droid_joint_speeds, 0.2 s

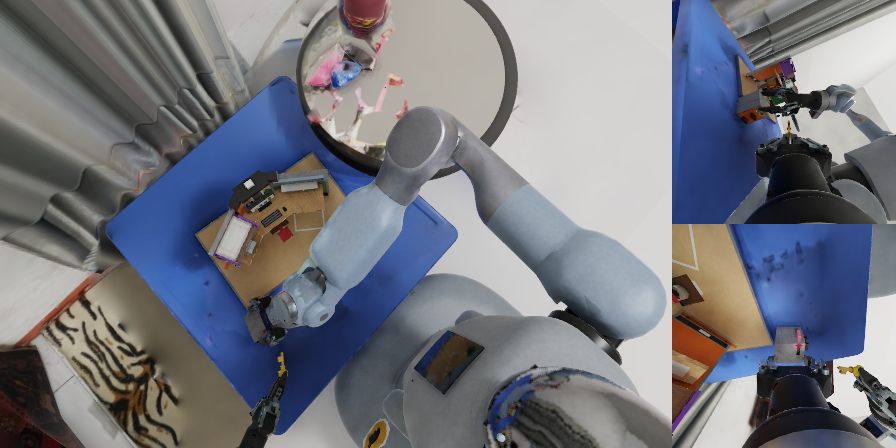R joints 15 84 -86 92 -83 29 -26, 367 206 74, 19 46 -87, -92 38 0, 64. L joints 19 -18 86 -79 -114 -10 76, 247 231 126, 33 -94 -7, -32 -19 93, 5. Camera 267 52 1304, 10 -11 -99, -73 -69 0

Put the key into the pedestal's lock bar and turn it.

[0.00, 0.00, 0.00, 0.00, 0.00, 0.00, 0.00, 0.78, 0.49, -0.36, -0.06, 0.35, -0.70, 0.06, 0.28, 1.00]
